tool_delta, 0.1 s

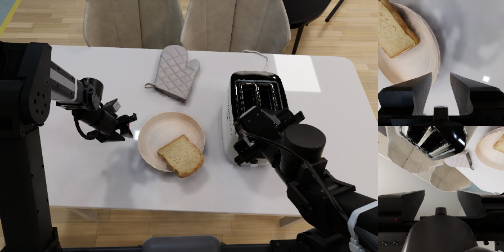R 163 499 309, -24 40 88, -76 48 -43, 64. L -182 703 365, 42 91 5, -90 42 -13, 30. Camera 791, 2 86 50, 100 -2 0

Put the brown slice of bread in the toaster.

R501517513495501487499 L510512467500500500501
